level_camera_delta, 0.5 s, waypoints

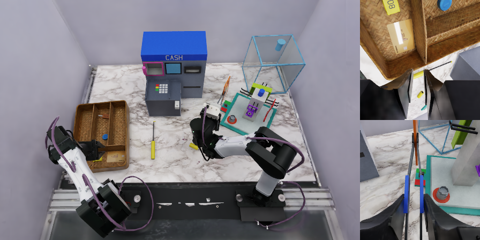R 147 829 505, 44 6 89, 90 -9 -44, 25. L -349 847 338, -2 90 43, -2 -43 90, 14. Camera 979, -1 87 49, 100 1 0

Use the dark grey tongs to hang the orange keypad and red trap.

R520513500501502511475 L500500500500500500499
